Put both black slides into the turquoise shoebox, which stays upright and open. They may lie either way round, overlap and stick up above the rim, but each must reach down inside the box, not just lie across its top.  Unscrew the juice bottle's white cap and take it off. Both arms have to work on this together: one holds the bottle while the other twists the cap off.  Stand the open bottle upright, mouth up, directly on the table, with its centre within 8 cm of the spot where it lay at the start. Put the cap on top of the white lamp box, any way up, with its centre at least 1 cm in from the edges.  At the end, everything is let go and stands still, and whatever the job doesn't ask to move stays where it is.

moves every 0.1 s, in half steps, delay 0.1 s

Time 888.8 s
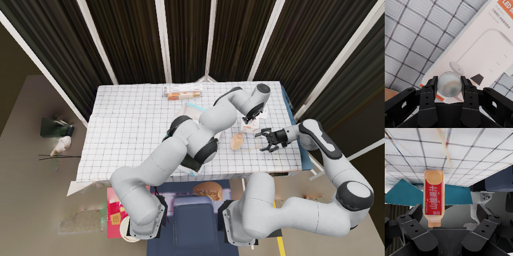C560 R598768379407534485516499401085e647696279 L594771419506600506585492553036e501678340

R502490502
R502490502
R502490502
R502492502
R502492502
R502492500
R502492500
R502492500
R502492502
R502494502
R502496500
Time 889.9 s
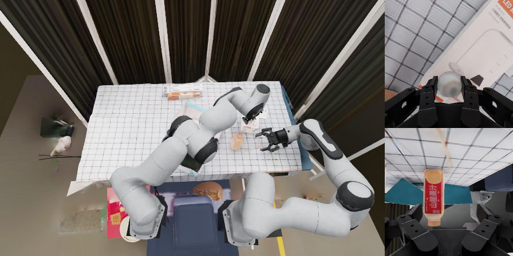C560 R598767379407534485516500401085e647696279 L594772419507600506585491553036e501679340

hold
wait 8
L500500500500500500526
L500500500500500500526
L500496500500500500526
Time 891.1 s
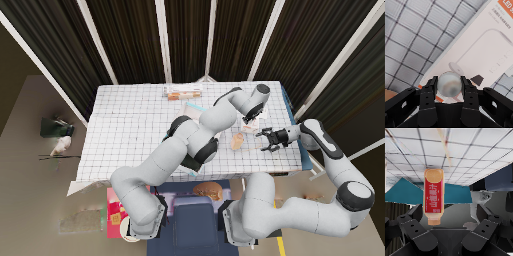C560 R598767379407534485516500401085e647696279 L594772419507600506585491553044e501679340

L500492500500500500519
L494454498500500500510
L488420491
L483396487
